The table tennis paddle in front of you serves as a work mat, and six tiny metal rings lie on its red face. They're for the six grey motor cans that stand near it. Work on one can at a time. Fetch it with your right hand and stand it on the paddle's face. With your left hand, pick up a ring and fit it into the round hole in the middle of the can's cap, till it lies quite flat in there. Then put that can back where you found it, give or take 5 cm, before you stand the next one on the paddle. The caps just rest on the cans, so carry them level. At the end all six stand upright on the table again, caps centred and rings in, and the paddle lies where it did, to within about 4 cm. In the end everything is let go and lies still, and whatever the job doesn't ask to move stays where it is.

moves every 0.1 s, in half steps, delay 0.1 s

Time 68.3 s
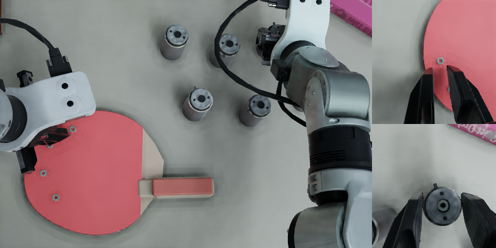C573 R561677331501577564600502496046e558627260 L495679296548586516530500405013e445623255

hold
hold
hold
hold
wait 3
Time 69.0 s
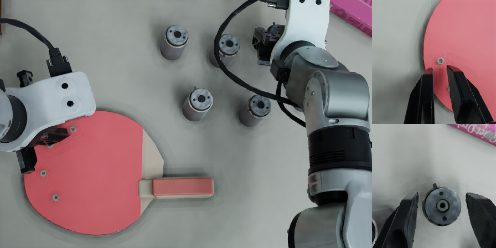C573 R562677331501577564600501496046e559627259 L495679296548586516530500405013e445623255

R499480486
R498462472
R491442457
R478436450502496506500
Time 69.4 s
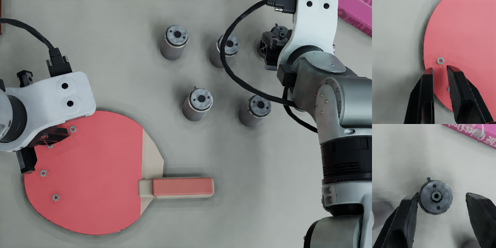C573 R563672327504577564600499495047e565628255 L495679296548586516530500405013e445623255

R480436442512490507500
R478446438519484509500
R476464438527478510500
R474476444533478510500
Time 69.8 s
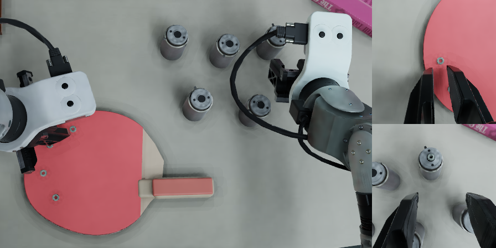C573 R563667314499574567600500502047e575629243 L495679296548586516530500405013e445623255

R475480452537478511500
R477478458537478511500
R487476465538482507500
R490476467538484505500
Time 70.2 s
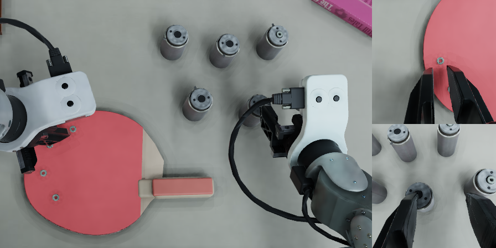C573 R560669303486563576599504514047e581631227 L495679296548586516530500405013e445623255

R494482469534484502500
R496482472532486502500
R498488474526488502500
R498490476522490502500e492516451
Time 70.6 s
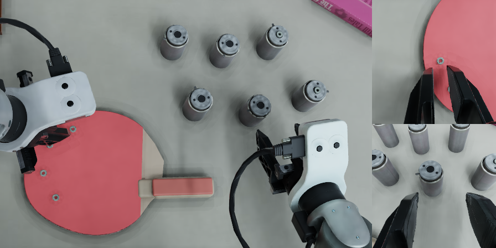C573 R558670296478551583597504523047e582632216 L495679296548586516530500405013e445623255

R501490486516494501500e492514467
R501498492512496499500
R500506494510496499500
R501510492506496498500
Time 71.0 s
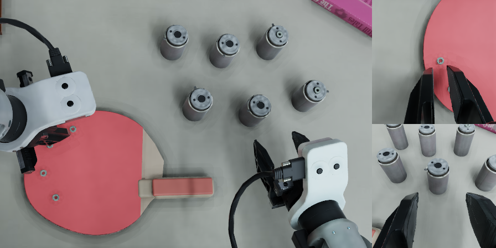C573 R556668295474544586596503528047e581635211 L495679296548586516530500405013e445623255

R504514498504498498500
R506512504
R506512506504500500500
R506510506
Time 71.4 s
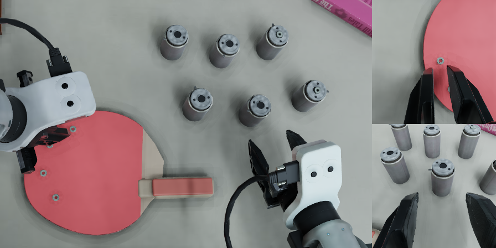C573 R556670295472541587595503530047e580636212 L495679296548586516530500405013e445623255

R506510506502500498500
R506508504
R508508501
R508506499
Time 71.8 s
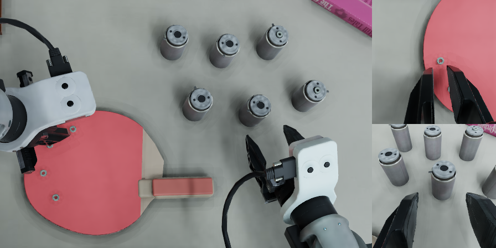C573 R555671297471541587595502531047e579638213 L495679296548586516530500405013e445623255

R508504499
R508504497
R506504496
R508504497
R508504497
R508502497
R508502497
R508502497
R508502497
R508502497
R508502497
R508500499
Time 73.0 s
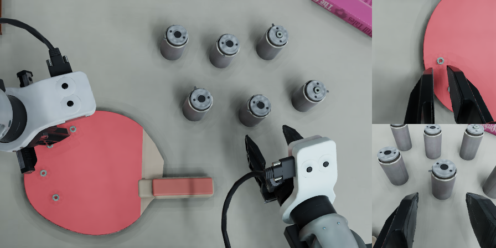C573 R556671297471541587595502530047e579638213 L495679296548586516530500405013e445623255

R506500500
hold
hold
hold
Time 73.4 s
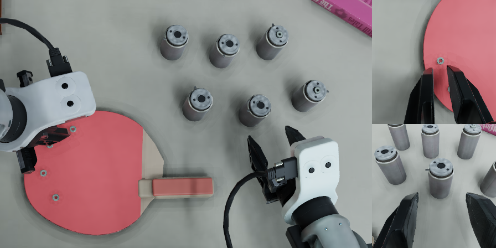C573 R556671297472541587595502530047e579638213 L495679296548586516530500405013e445623255

hold
R497506512
R492514523
R488524531
R488532529
R490530529
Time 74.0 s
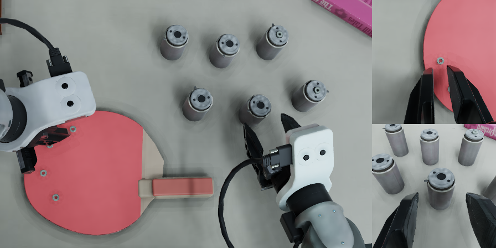C573 R554673303472539588596502530047e577641217 L495679296548586516530500405013e445623255

R490528527
R492524523
R493522520
R493514510498498500494 L504502502
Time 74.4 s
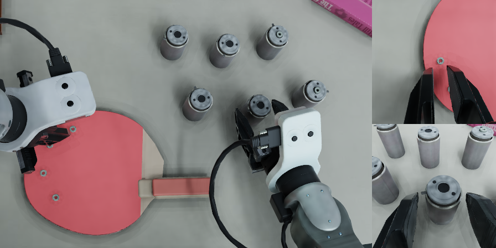C573 R553676307472540587596502529047e575644222 L495679296548586516530500405013e445623255

R496508504498498500494 L508504503
R496502500500498500488 L508508505
R496500500500498500488 L504508504
R496498502500498500488 L500510504
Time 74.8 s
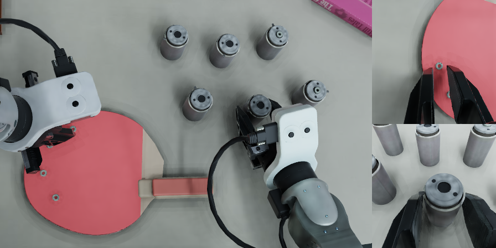C573 R553677308472540587595502530032e575645223 L497680296549586515530500405013e446623256

R496500500500498500488 L500510500
R496500500500498500488 L498510500
R496500500500498500494 L498510498
R496488500500498500494 L498508498
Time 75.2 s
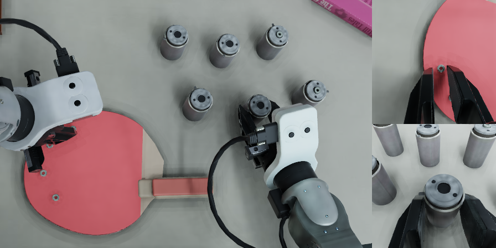C573 R553677308472540587595502530031e575644223 L497680296549586516530501405013e446624256

R496476500500500500494 L498508498
R496462500500500500504 L498506498
R496454504 L498506500
R498460504 L496506500
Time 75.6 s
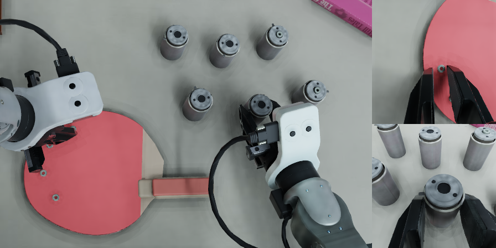C573 R553673307472541587595501531031e576643223 L497681296549586516530501405013e447624256

R498468504 L496506498
R498472502 L498506498
R498478502 L498506498
R498478502 L498506498
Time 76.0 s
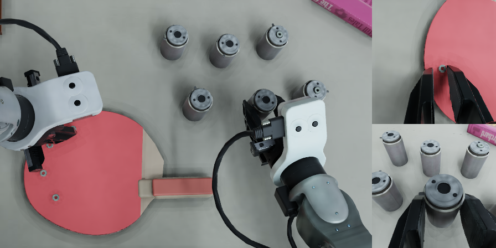C573 R552670307471541587595501531031e577641223 L497681297549586516530501405013e447624256

R500480502 L496506498
R500486502 L498506496
R498496502 L498504498
R498500504 L498504498
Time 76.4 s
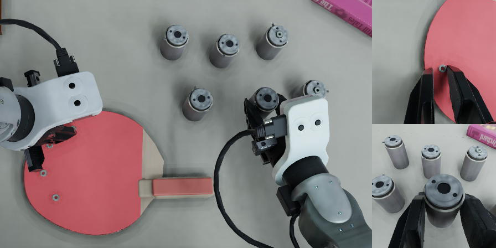C573 R553669307472541587595501531031e578640223 L497681297549586516530501405013e447624256

R498502504 L498504498
L498504496
R500494504 L498504498
R500492504 L498504498
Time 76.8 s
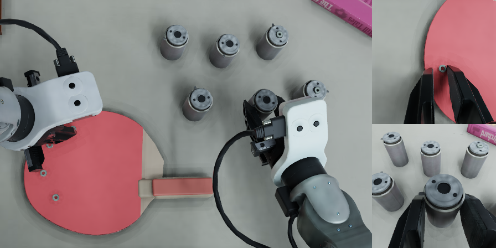C573 R553670307472542586595502530031e577641223 L497681297549586516530501405013e447624256

R500492504 L498504498
R500492504 L498504498
R500492504 L498504498
R500492504 L498504498
R500494504 L498504498
R500492504 L498504498
R500492504 L498504498
R498494504 L498502496
R498492504 L498502496
R498492504 L498504498
R501492484502500500507 L498502498498500502495
R505490464 L498502498498500502495
R477486454504494500500 L498504496498500502495
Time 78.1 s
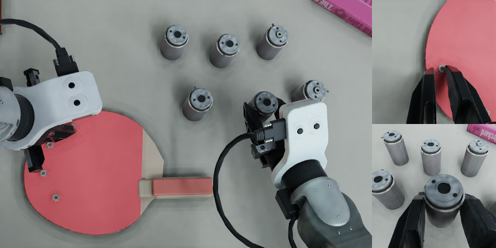C573 R554671304472543586595502530031e578640221 L497681297548586517530502405008e447624256

R447478460506488502500 L498504494498500500495
R420480470506478504500 L498502494498500500495
R414488474504470502500 L500502494498502500495
R413498478502466500500 L500490494496500502507
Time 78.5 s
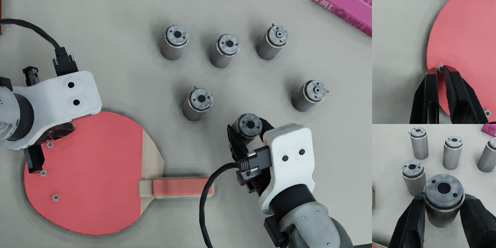C573 R543668298463540584592502539031e579639218 L497681297549586517530502405007e446624256

R415500478500462500500 L498478494
R419502478500462500500 L502466494
R424504474498464500500 L506456496
R428502477498466500500 L513452493
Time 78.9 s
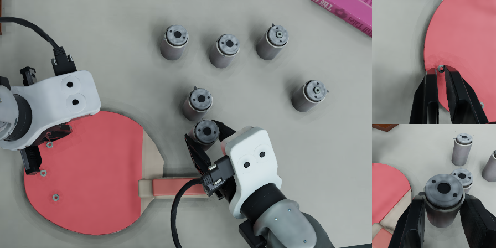C573 R530668295446540574581501558031e578640221 L496678296547587515531500405007e446622256

R430504477498468500500 L513454487
R435504479498470500500 L517458483
R439504480498474500500 L519460481
R445504480498478500500 L522462478
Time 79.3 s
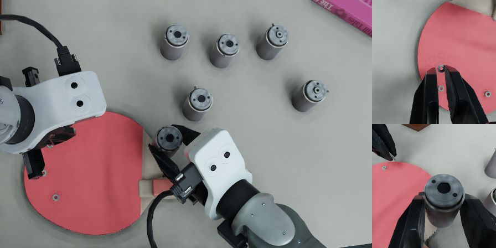C573 R519668293434540564570501571031e576642225 L498672293547587515530500405007e445619256

R447506480498480500500 L522464476
R451506482500482500500 L520466475
R455508485500484500500 L520466475
R465514487500490500500 L520466475
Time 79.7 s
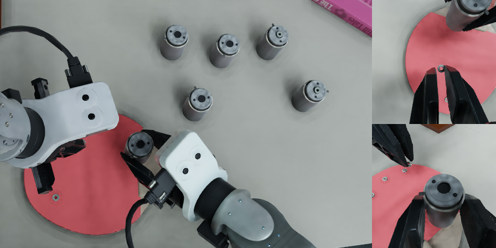C573 R510669290428540557562501578031e574644229 L501668288547587515531500405007e445618256

R473518490 L522468474
R484514493 L515474483
R488510497 L517478483
R492510499 L515478487
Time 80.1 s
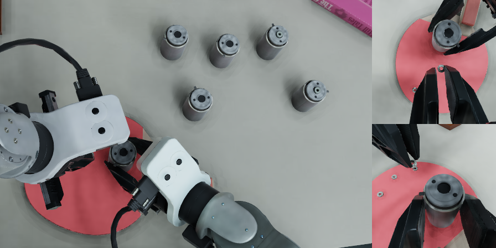C573 R508672289427541555561502579031e572645229 L503665285547587515531500405007e445617256

R492508499 L515480487
R494506498 L515482489
R494506498 L517486489
R494506498 L515486491
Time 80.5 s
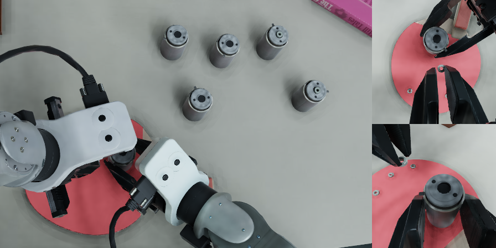C573 R508673289428541556561501579031e572646229 L505664283547587515531500405007e446617257

R494506498 L512492497
R494504496 L510498501
R492504495 L510498503
R492502495 L508500505
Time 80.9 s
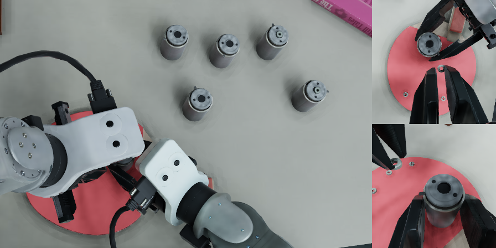C573 R508674289428541556561501579031e572646229 L507664282548587514530499405007e447618257

R492500495 L504498506
R494500496 L504496504
R494502496498498502514 L502496504
R494500496498498502514 L502496502
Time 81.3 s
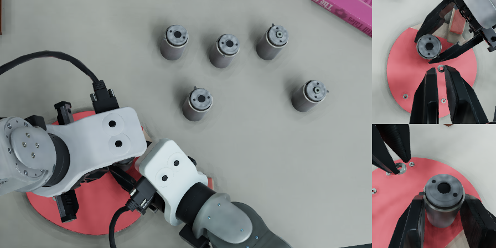C573 R507674289427540556561501579036e572647229 L507664282548587515530500405007e447618257

R494502496498498502509 L502494502
R494500496 L502494502
R494500496 L502494502
R494500496 L502494502
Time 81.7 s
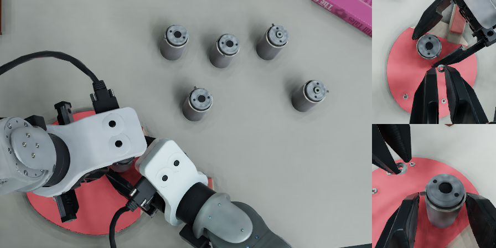C573 R507674289427540555561501579045e572647229 L507664282548587515530500405007e447618257

R494500496 L502494502
R494500496 L502494502
R494500496 L502494502
R494500496 L502494502
R494500496 L502494502
R494500498 L502494502
R496500498 L502494502
L502494502
L502494502
L502494502
L502496502
L502496502
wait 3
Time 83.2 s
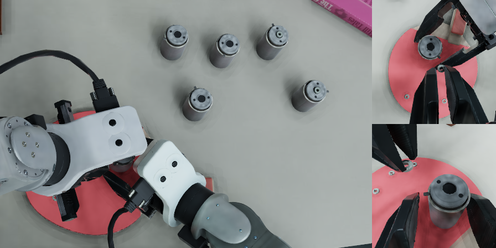C573 R507674289427540555561502580045e571647229 L507664283548586516530500405007e448618258

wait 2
L510504505
L515506509
L515508509
L509508511
L509508509
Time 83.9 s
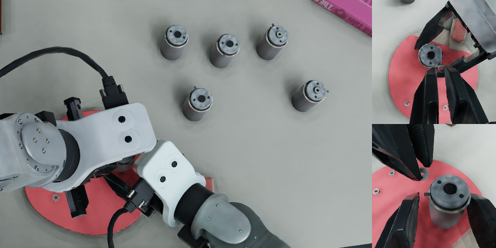C573 R507674289427540555560502580045e571647229 L510664284549586515530500405007e450618259

L509508509
L507510509
L505510510
L503510508
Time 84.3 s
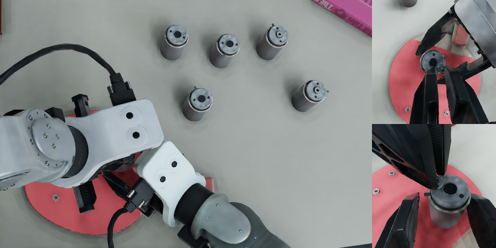C573 R507674289427540555560502580045e571647229 L512666285549586515530500405007e451619259

L501508508
L500506504
L500504502
hold
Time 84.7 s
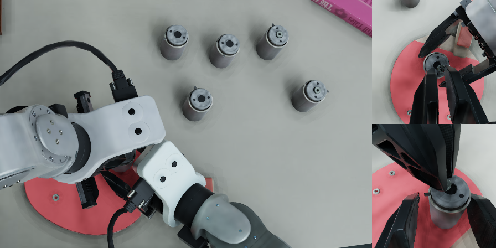C573 R507674289427540555560502580045e571647229 L512666286548586516531500405007e452619259

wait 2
L500504502
L502504506
L502504506
L502504506
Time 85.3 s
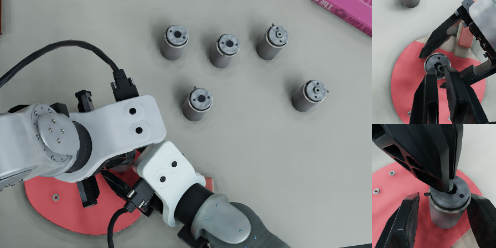C573 R507674289427540555560502580045e571647229 L512667287548586516530500405007e452619260

L500504504
hold
hold
hold
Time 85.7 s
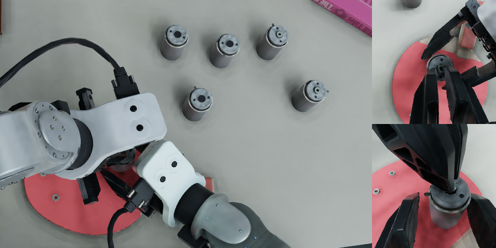C573 R507674289427540555560502580045e571647229 L512667287548586516530500405007e453619260

L500500500500500500514
L500500500500500500506
hold
hold
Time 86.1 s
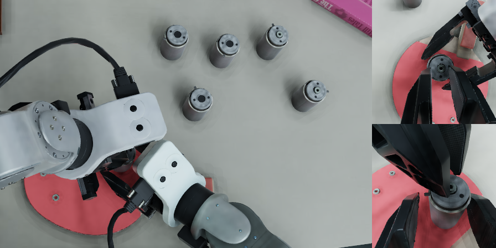C573 R507674289427540555560502580045e571647229 L512667287548586516530500405014e453619260

hold
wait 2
R500500500500500500495 L500494500
R500500500500500500495 L500488500
R500500500500500500494 L496488496
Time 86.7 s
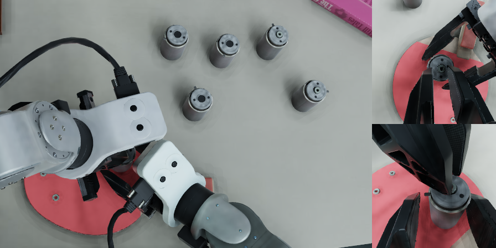C573 R507674289427540555560502580040e571647229 L512667288548586516530501405013e453619260

R500500500500500500494 L495492492
R500500500500500500494 L495496492500500500495
R500500500500500500494 L498498494500502498495
R500500500500500500494 L498502496
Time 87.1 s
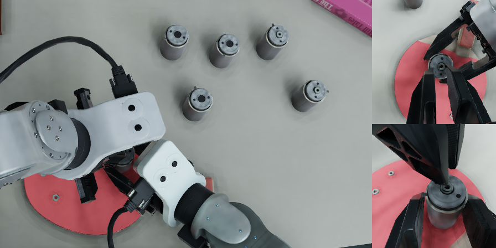C573 R507674289427540555561502579033e571647229 L511666287548586516530501405007e452618260

R500500500500500500494 L500504496
R500500500500500500494 L500510498
R500500498500500500495 L498512498
R500502500500500500495 L500512498
